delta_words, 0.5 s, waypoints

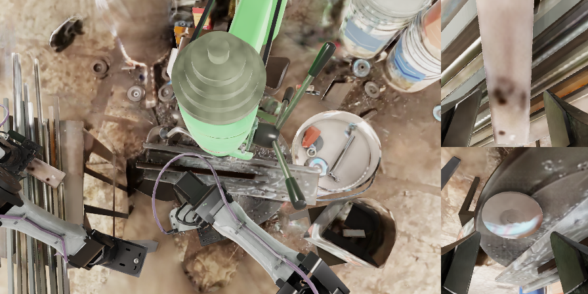R 12 932 71, -4 100 -2, -29 1 96, 87. L -598 1030 227, -29 94 16, 49 0 87, 75. Camera 965, 0 96 26, 100 0 0

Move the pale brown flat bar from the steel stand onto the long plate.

R right 2 down 23 near 4 ccw 1 open 1 L left 3 down 11 near 1 tipaway 0 open 1
